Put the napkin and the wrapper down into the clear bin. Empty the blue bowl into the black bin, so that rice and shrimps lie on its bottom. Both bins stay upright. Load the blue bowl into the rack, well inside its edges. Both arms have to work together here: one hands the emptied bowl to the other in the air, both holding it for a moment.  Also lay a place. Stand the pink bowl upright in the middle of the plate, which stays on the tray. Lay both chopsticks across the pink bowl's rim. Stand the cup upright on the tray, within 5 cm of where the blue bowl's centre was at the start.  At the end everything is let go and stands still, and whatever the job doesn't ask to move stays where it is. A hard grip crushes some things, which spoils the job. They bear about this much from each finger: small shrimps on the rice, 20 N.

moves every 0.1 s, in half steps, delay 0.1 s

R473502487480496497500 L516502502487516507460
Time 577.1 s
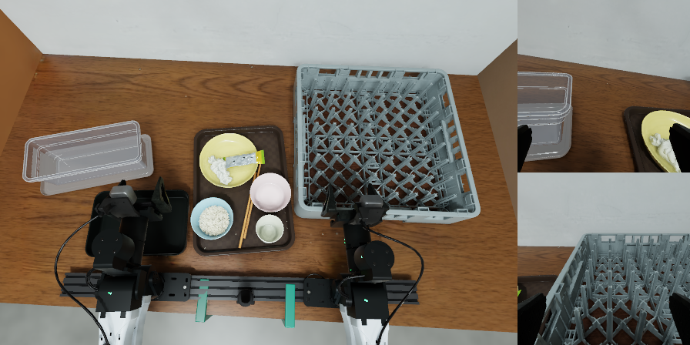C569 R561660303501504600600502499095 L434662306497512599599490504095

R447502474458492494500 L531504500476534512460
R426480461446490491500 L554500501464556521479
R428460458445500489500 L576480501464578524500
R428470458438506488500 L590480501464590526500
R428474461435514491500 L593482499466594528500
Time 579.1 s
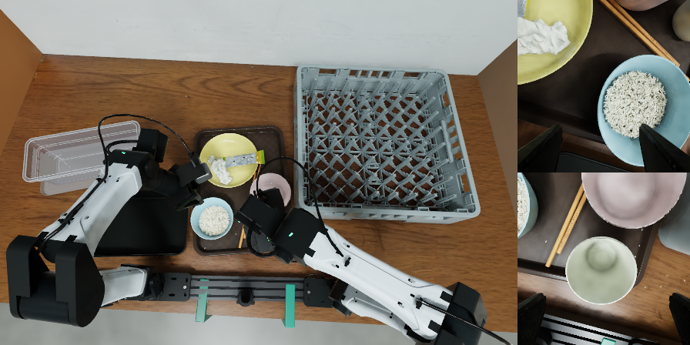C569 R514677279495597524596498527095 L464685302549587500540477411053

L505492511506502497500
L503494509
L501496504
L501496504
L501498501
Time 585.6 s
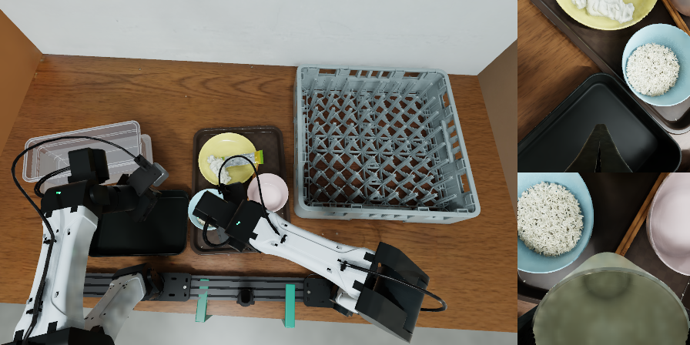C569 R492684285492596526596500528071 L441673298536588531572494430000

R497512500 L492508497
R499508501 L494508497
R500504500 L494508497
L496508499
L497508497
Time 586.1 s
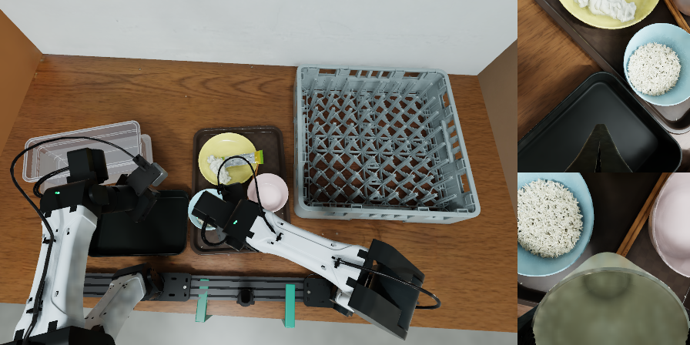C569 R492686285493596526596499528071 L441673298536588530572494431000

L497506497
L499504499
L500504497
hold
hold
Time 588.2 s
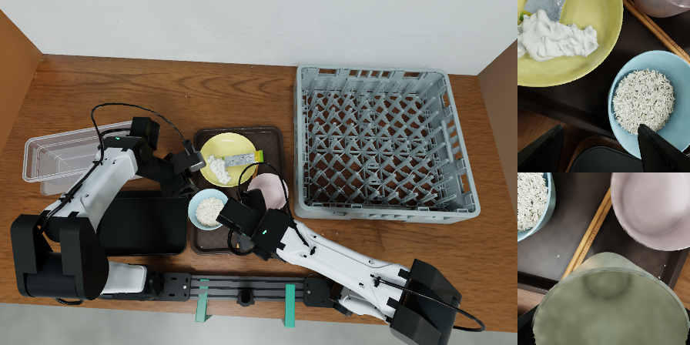C569 R504685281493596526596499529071 L459685310548588501541479411051

hold
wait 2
L510518496
L520536492501502499500
L524548488
L524550488
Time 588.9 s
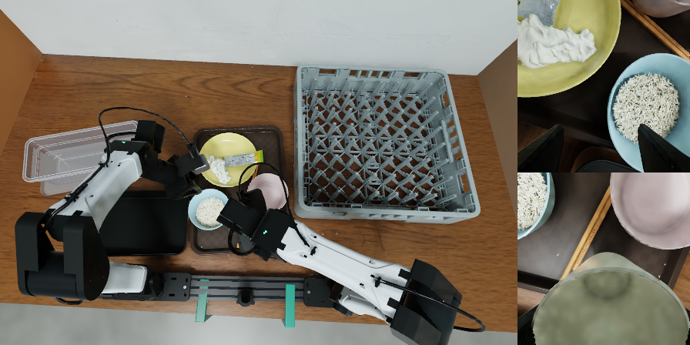C569 R504685281493597525596499529071 L462690309549587502537481409051

L519544490
L517542492497494500500
L513536493497494500500
L510534493494494500500
L504520496494494500500
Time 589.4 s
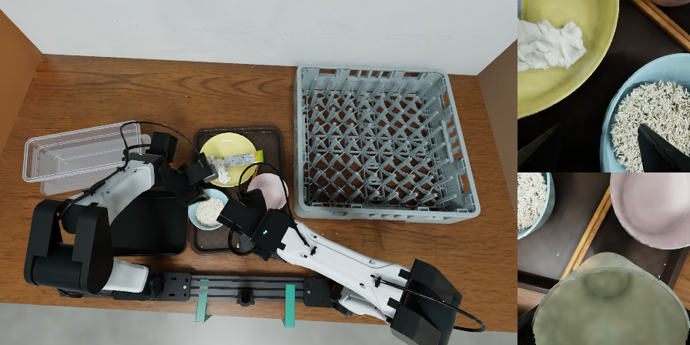C569 R504685281493597525596499529071 L466698308549587502537481409051

L501508499496494501500
L500500503499496501479
L500500503500496500479
L499498504500496500489
hold
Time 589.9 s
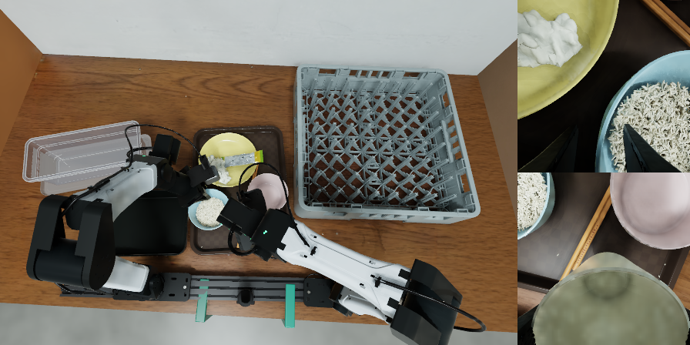C569 R504685281493597525596499529071 L466700307549587501537480409030

L499498504
hold
L499498504500498500481
L500498503500498500481
L500498503500498500487
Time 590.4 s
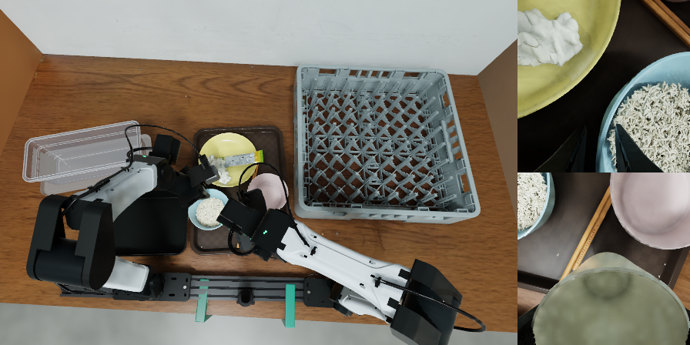C569 R504685281493597525596499529071 L466700307549587501539479410012

L499498504501500501495
L499498504501500501492
L500500503501500501494
L499498504501500501494
L499498504501500501494
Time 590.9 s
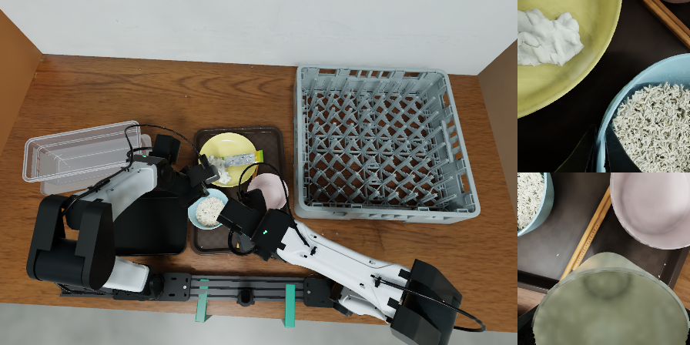C569 R504685281493597525596499529071 L466700307549587501539479410006

L503470517508500500494
L508442528516500499494
L512416530517500497494
L517398523514500497494
L517410514510500496494
L514424512509500497494
L508450509507500499494
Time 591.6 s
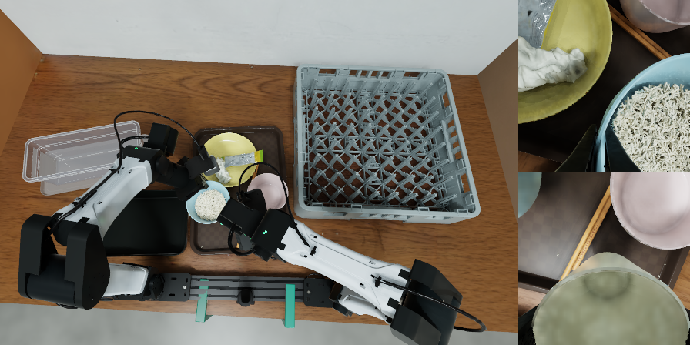C569 R504685281493597525596499529071 L468688309549587504539483410006

L508466509507500499494
L506476509506500497494
L504478507506500497494
L504478507506500497494
L506478506506500497495
L504480507506500497494
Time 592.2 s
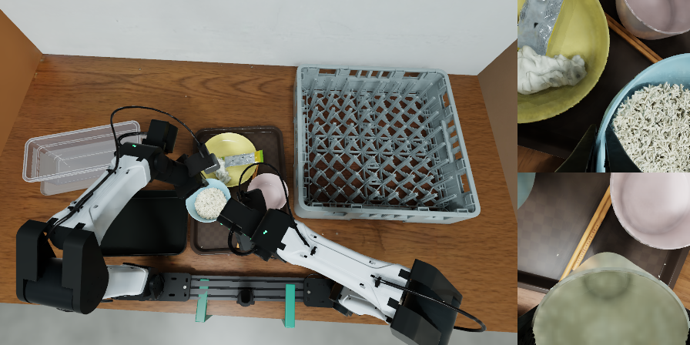C569 R504685281493597525596499529071 L468684310549587505539484409006

L504486504
L503494500
L503498497
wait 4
R487500504 L476504481497492503494
R473498507 L451508467496484507494
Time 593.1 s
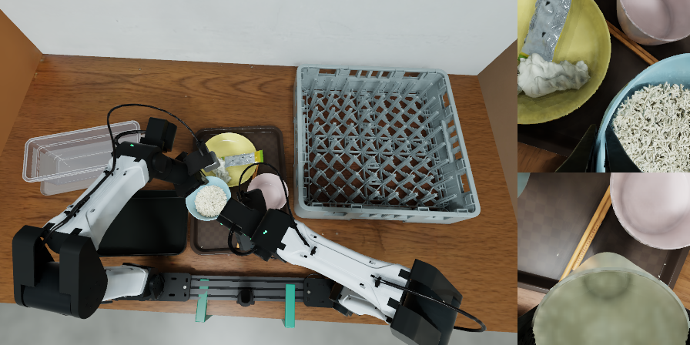C569 R504685281493597525596499529071 L469682310550586508539485409006

R453496512501500501490 L410506453497470514495
R435492519 L375508449497456520495
R419492520 L355504451500450525495
R408496520 L351504453501448527495
R398504518 L351506450500450528495
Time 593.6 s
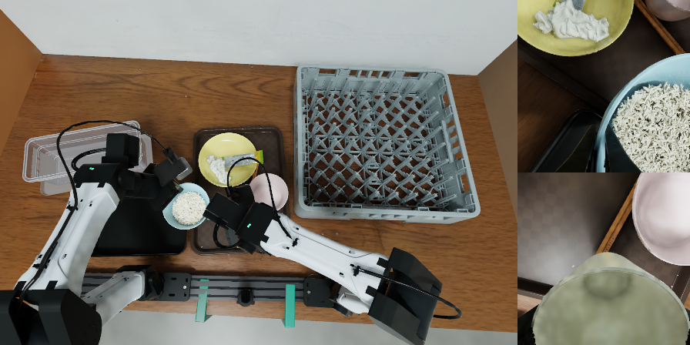C569 R496685284493597525596499529071 L450677303541589522562491422006

R392510518 L351508447500454528494
R372516521500502500490 L387512459498468524495
R355522523 L426516469495484518495
R382538519 L447516474494490514494
R421554510 L445512478494490514495
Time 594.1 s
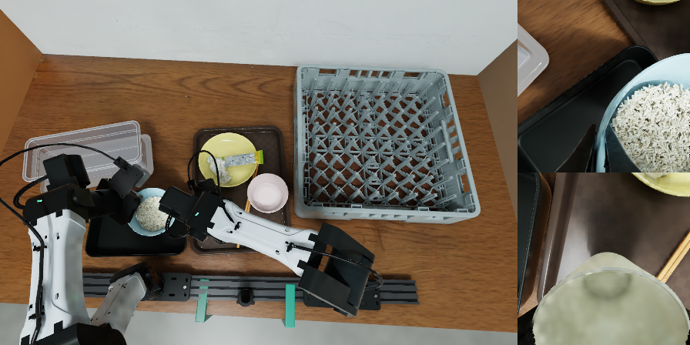C569 R473689289494597523595499530071 L428674297522591535582502442006

R466556499500504497490 L438504479498486516495
R487554496499502496490 L434500481500486517495
R490534493 L434494486500492525495
R493526490 L439492492498498533495
R496526490 L439490498498502541495
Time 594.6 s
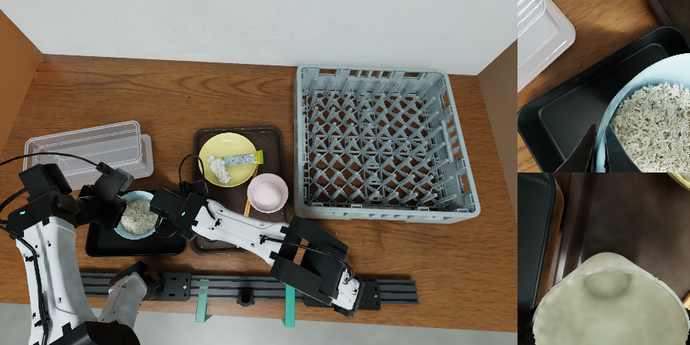C569 R468695290495597523596499529071 L419672294512592538586509450006

R496526490 L435488499498504547495
R496526490500500494525 L441490502496508548495
R496526490500500494525 L449496502494512551495
R497524491499500496515 L462502506491518551495
R499512496 L469508505488520554495
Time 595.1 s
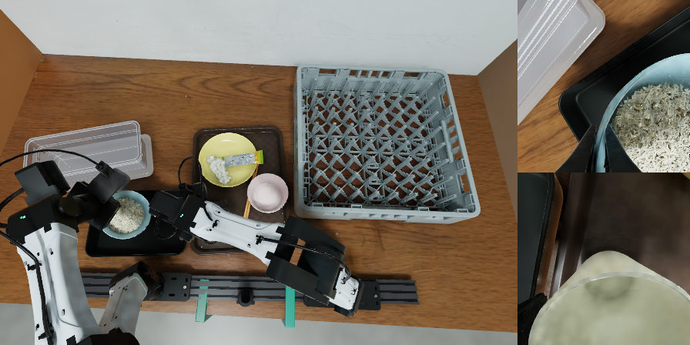C569 R468698288496597522596497529094 L412669296490591541577533445006

R489450505504502507500 L473514501486520555495
R479396510507502513500 L475518497485518556495
R486352517507502516500 L477518494485516559495
R491322522510502521500 L475516497485516562495
R549340539511510523480 L477514497489516578495
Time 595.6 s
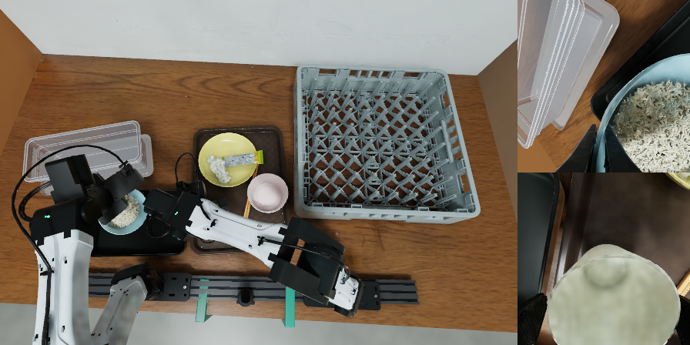C569 R468689288498598522596495528094 L413668299473586544555551434006

R600374554510516521480 L483512497490516593495
R638398567507520518491 L482512490493508602495
R643412564504518516500 L475506485498500607495
R608438545500510511500 L465500481504492605495
R577460531497504508500 L464494480511486601495
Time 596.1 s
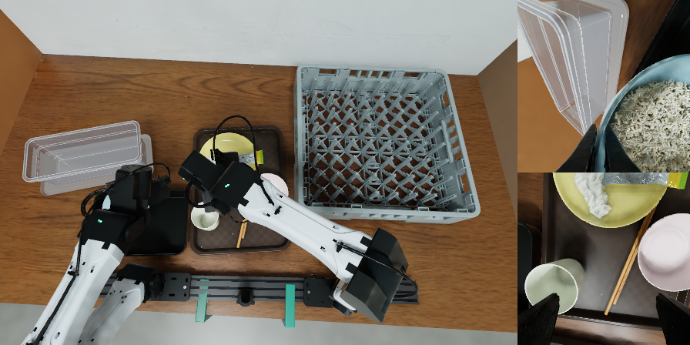C569 R489667300492595529599505513075 L419671302446564554509569428006

R541482511496496504500 L456484478517482589495
R521488499494494503500 L454478475523482581495
R510484493497492506500 L434474475519482565495
R507482493499494504500 L418480468505484554495
R507482496500496506500 L409478469492484547495
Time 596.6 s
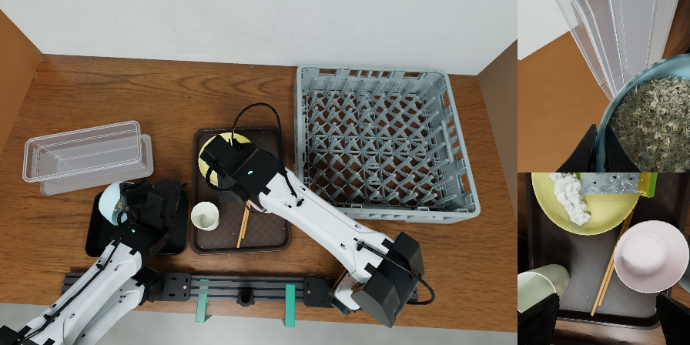C569 R496666303492596527599505511075 L416670304427527563485583447006

R507480496500496506500 L414486475480486542495
R506482497 L445506481468492533495
R504488499 L472522483466496525495
R501496499 L486526486474498517495
L486524483483494511495
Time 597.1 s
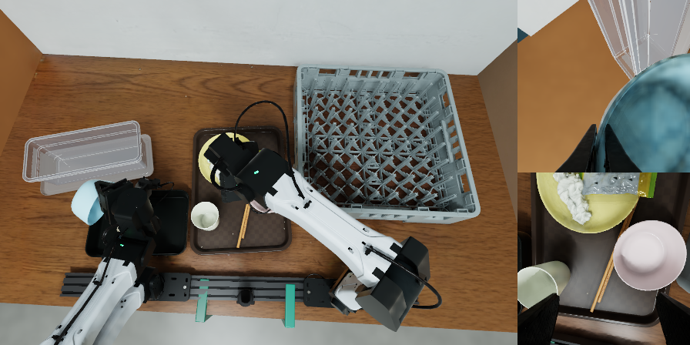C569 R497664303489596527599507513075 L405664303421514560475581447006

L485524481486492508495
L485524481487492507495
L488518484491492506495
L490508490496494504495
L492502491499494501495
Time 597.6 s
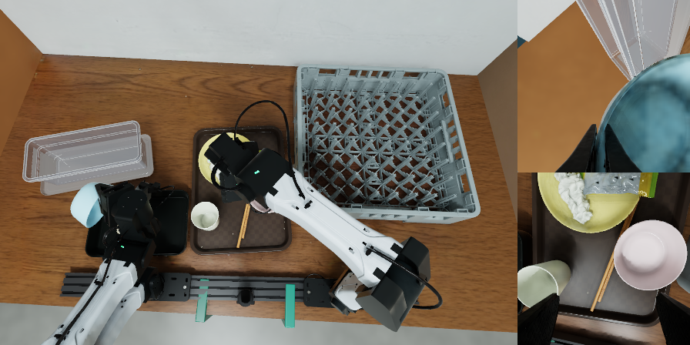C569 R497664303489596527599508513075 L404666302421515559473577443006

L494502494
L499502496
hold
hold
hold
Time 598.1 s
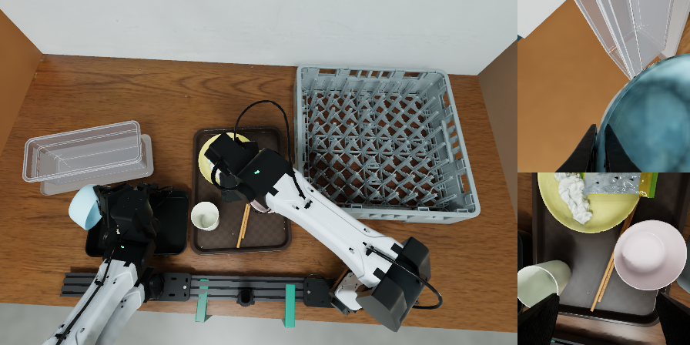C569 R497664303489596527599508513075 L403666301419515557473577442006

hold
hold
hold
hold
hold
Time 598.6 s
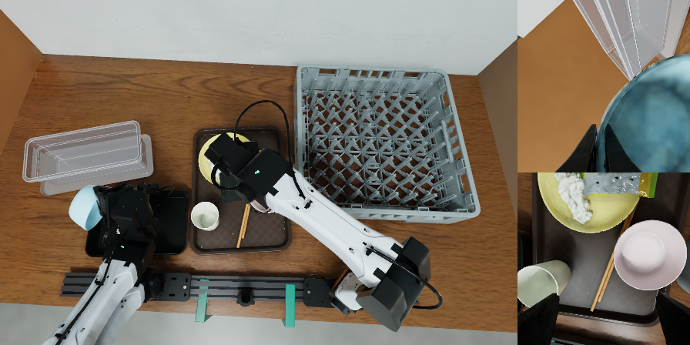C569 R497664303489596527599508513075 L403667301419515556474577442006

R485492531501508504477 L497476503505496479495
R471482559504514510477 L494456506508492459495
R458470588505522517489 L497436517524484432495
R453472598504526521500 L501434527534480414495
R465476579501524518500 L511454528534476403495
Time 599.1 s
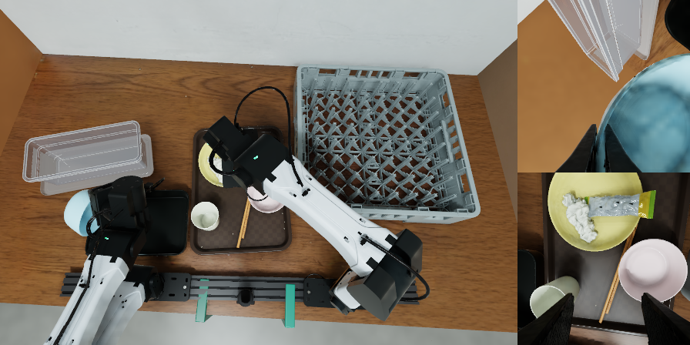C569 R493659314485594531599514505052 L401662298420539545496572431006

R475480555501520516500 L522468531533476396495
R478490529500512511500 L540472539534474394495
R483498517498506507500 L555476542533474393495
R486506511497504503500 L581486552533470396495
R486508511 L604494558531466397495
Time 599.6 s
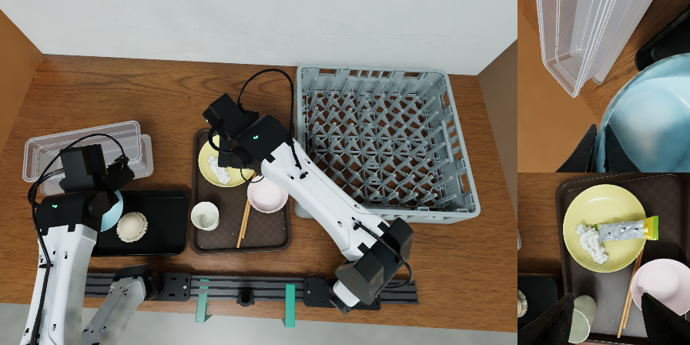C569 R492656320482592534598519498052 L404658300444575535548564440006

R486508511 L639512569530460399495
R486508511 L667520575528454403495
R490508507 L686534571521450404495
R493504504 L686542562514442405495
R496498501 L679538563514440408495
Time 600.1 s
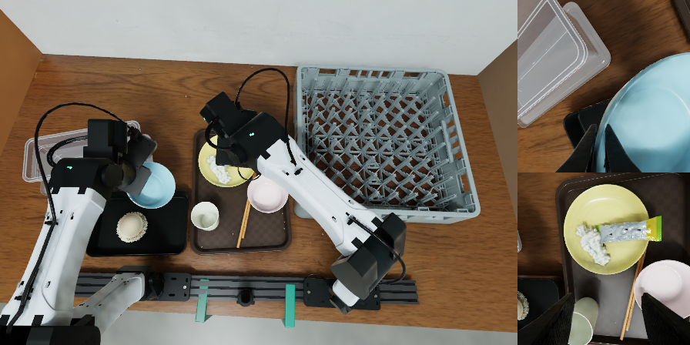C569 R490657321483593533598520496052 L430664312482592536587531463006

R496498501 L675538556510440410495
L644526536505452422495
L614518517500462434495
L569506505499474456495
L540504498498486472495
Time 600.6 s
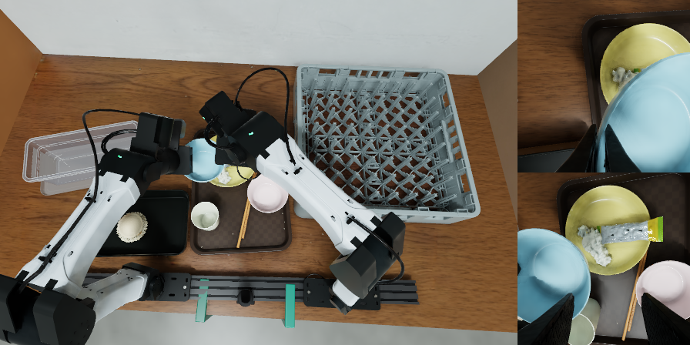C569 R490657321482593533598520496052 L458669324512588546599491493006

L521506493496494484495
L518504496497500489495
L518502496499504490495
L518502496499506493495
L514504495500506494495
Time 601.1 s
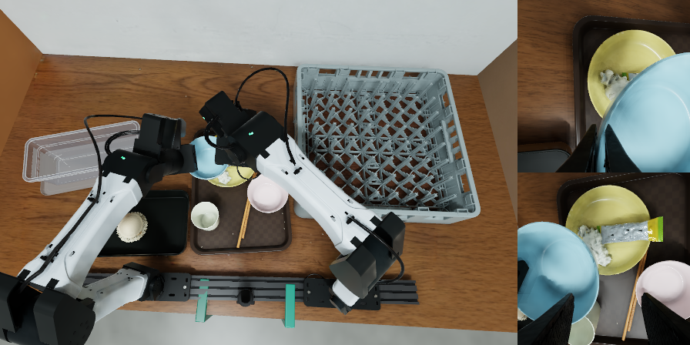C569 R490657321482593533598520496052 L460669324515587546599483499006

L509502497
L504502499
hold
hold
hold
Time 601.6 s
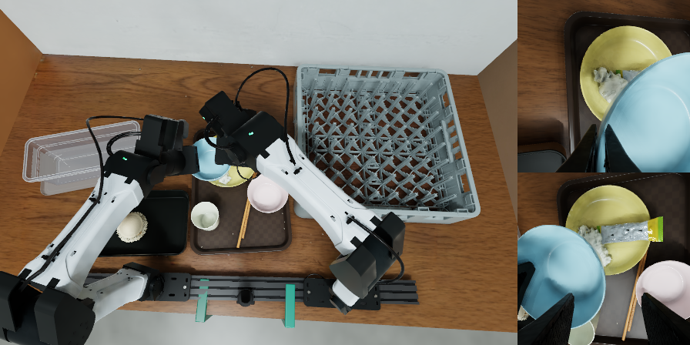C569 R490657321482593533598520496052 L462670323518587545598481498006

hold
R497532500497498500500
R494566500494498497500
R496586499493498496500
R497590497492498491500
R497574497494500494500
R499562499496500496500
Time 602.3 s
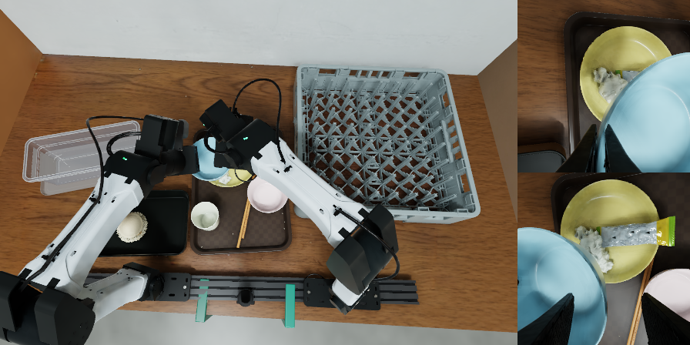C569 R488667323482593533598521496052 L462670323518587545598481498006

R499534499499500499500
R496510501500500500500
R497502500500500500477
R497502500500500500477
R497502500501500501490
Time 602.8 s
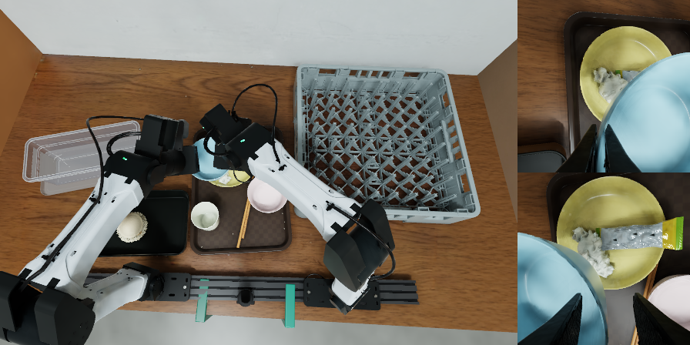C569 R487671324482593533598520496035 L462670323518587545598481497006

hold
hold
hold
R500502497500500500481
R500502497500500500481
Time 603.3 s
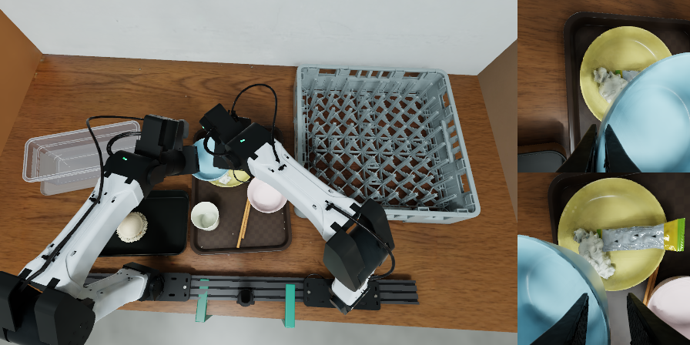C569 R487671324481592533598521496025 L462670323518587545598481497006

R501502496499500499487
R503502497499500499495
R504502499500500497492
R504502499500500497492
R504502499500502500493
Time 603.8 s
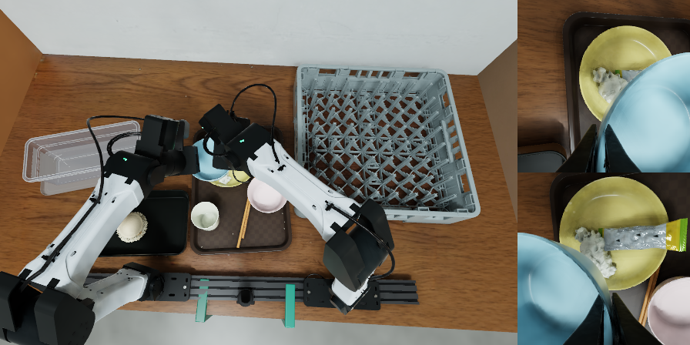C569 R486671324481592533598521498007 L462670323518587546598481496006

R504502499500504500494
R504502499500504500494
R504500501
R504500501
R504500501
R504500501
R504500501
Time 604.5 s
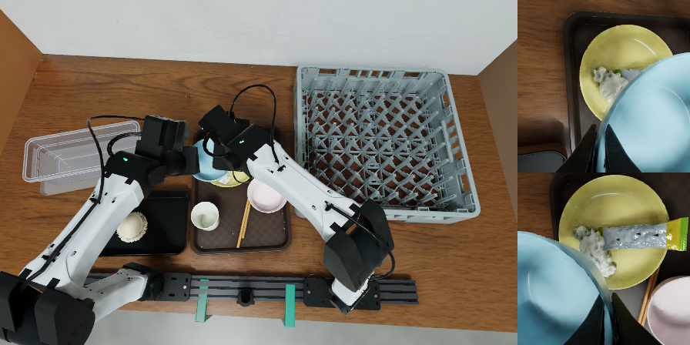C569 R486671324481592533598521498006 L462670323518587545598482496006

hold
hold
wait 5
L500496500499498499531
L500496500499498499531
R499496501 L500498500500502500519
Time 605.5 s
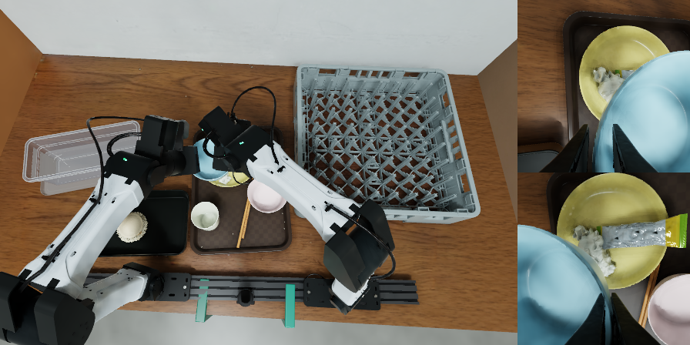C569 R487672323482593533598521494006 L462669323519587546598480498026

R496494501501490499495 L500500500500506503500
R494494500501488499495 L493448493506506503500
R494494500501490499495 L489396486514506500500
R534492498500494500495 L496398499523528500536
R574490495501498501495 L503432511525548503536
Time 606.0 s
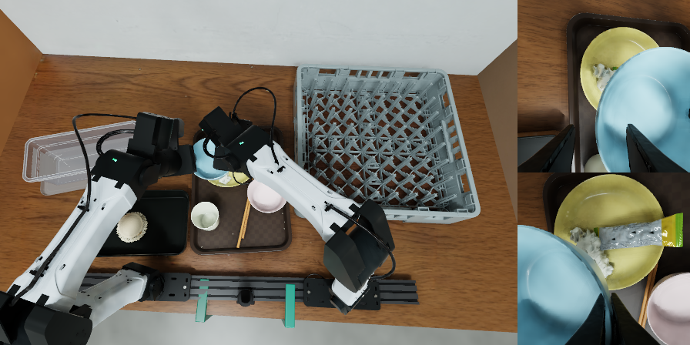C569 R488672324483593533598520494006 L461660321519586548598479498045

R623490500500506503495 L527520513511574509517
R643482512504510504495 L551574515503592511500
R650486516503510506495 L572576528511602511500
R650492514501506504495 L576564529517606509500
R648498512501504504495 L575556525521606507500
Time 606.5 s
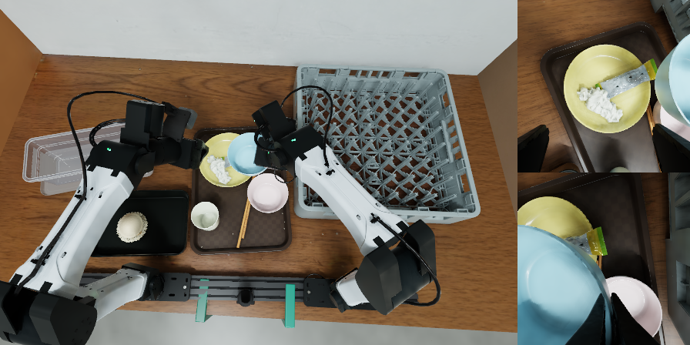C569 R516671326488593535597519483005 L467660327537581545589484456071

R644498511501504504495 L576550527524608505500
R643496512501502504495 L577544531530608502500
R641496513503502506495 L579546532531608500500
R643498518501500504495 L577564528530606499500
R643498523501500504495 L576582521528604498500
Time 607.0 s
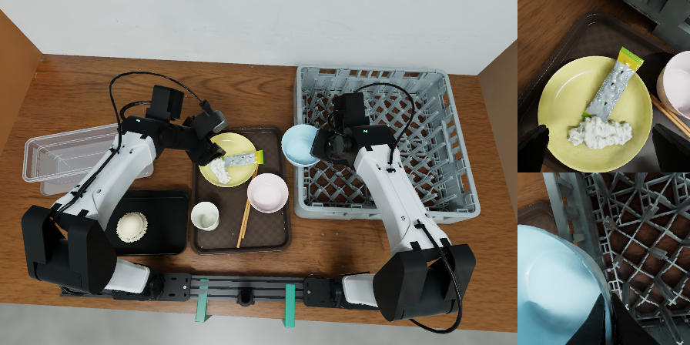C569 R552670330493593536594519471005 L478671334555579525548495412071

R642496526500498506495 L557598495517582497500
R642496535503500506495 L536602476509558497500
R640500532506500506495 L520566478507536496500
R637502529506500506495 L513546476501524496500
R587534515501496507495 L509534475496516496500
